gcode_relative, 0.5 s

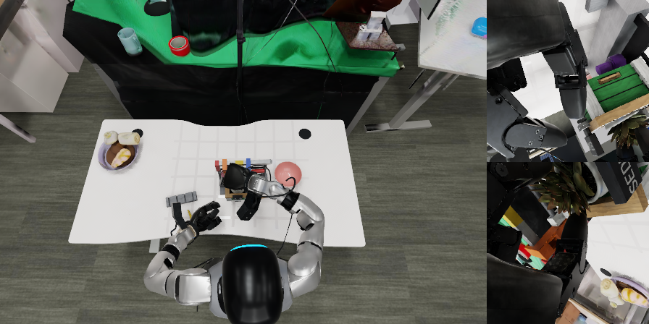R 334 15 187, 30 -9 -95, 20 98 -3, 42, tips -9 62 129, -2 115 127, -44 50 62. L 258 94 140, 14 -79 59, -83 23 50, 16, tips -14 -76 124, -12 -101 124, -52 -47 58. Camera 1 3 1077, 42 -2 -91, -8 -100 -2

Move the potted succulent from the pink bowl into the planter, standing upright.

T1 G91 G1 X-0.2 Y0.1 Z-11.5 A0.0 B0.0 C0.0 S23.5
T2 G91 G1 X0.0 Y0.0 Z0.0 A0.0 B0.0 C0.0 S21.1
